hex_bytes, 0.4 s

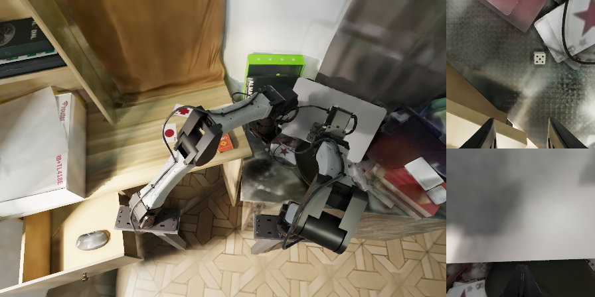R 362 743 445, 33 73 60, 88 -1 -47, 0. L 154 802 457, 5 100 6, 71 1 -70, 37. Camera 848, 1 89 46, 100 -1 0

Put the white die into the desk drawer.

800800800800800800FFF88D8548357FA818873A1A
